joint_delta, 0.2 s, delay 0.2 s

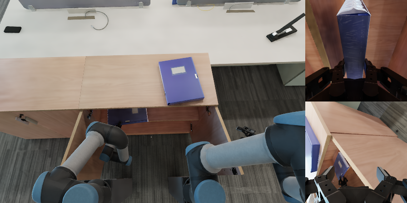R joints -267 -66 131 -122 -55 -50, 292 -543 438, 55 48 -68, -51 -46 -73, 85. L joints -196 41 65 -284 -96 -90, 478 224 72, 93 -38 -2, 2 -1 100, 35. Camera 76 -34 1442, 40 -1 -92, -3 -100 -1

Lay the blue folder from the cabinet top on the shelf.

R500500500500500500501 L508520461520497500465
